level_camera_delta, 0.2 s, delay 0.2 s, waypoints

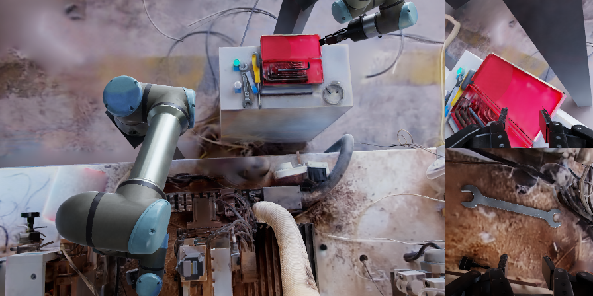R -247 1494 -172, -11 99 13, -25 -16 96, 46. L 385 1371 637, -64 76 8, 66 50 56, 42. Camera 1658, 0 99 16, 100 0 0

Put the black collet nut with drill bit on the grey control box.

R514551447501508498501 L527535545455529522501
